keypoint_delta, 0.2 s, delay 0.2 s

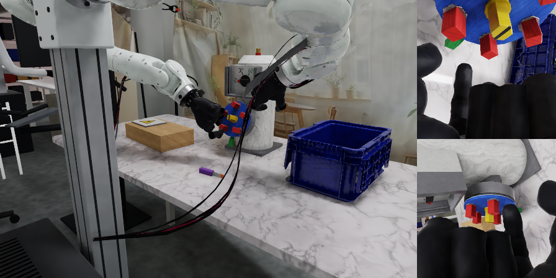R 192 162 881, 37 82 45, 77 1 -64, 28, tips -17 -138 197, -5 -168 191, -30 -138 94, -13 -136 83, 2 -128 80. L 30 255 981, 37 67 65, 72 23 -65, 26, tips -33 150 185, -22 173 181, -29 139 86, -18 136 76, 1 130 70. Camera 371, 0 29 96, 100 0 0

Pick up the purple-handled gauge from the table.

R500500500497500503503500497t501500500i500500500 L502492489483531464457558444t500500500i500500500
